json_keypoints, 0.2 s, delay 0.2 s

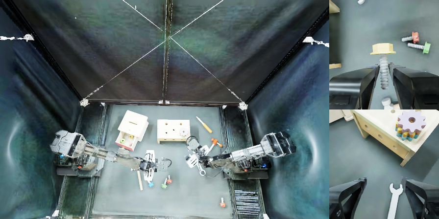R 42 -158 126, 44 41 -80, 65 -76 -3, 64. L -44 34 164, 11 -44 -89, -99 4 -14, 10. Camera -218 13 1242, 44 -1 -90, 2 -100 2
{"right": {"points": [-10.6, -206.3, 222.5, 14.3, -126.0, 127.2, 69.0, -189.2, 124.9]}, "left": {"points": [-57.2, 86.5, 270.9, -58.8, 34.9, 161.5, -28.9, 33.8, 165.8]}}

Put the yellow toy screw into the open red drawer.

{"right": {"points": [-10.6, -206.3, 222.5, 14.2, -125.9, 127.3, 68.9, -189.1, 124.9]}, "left": {"points": [-21.5, 121.2, 274.8, -17.1, 82.9, 160.7, 2.6, 81.2, 163.8]}}
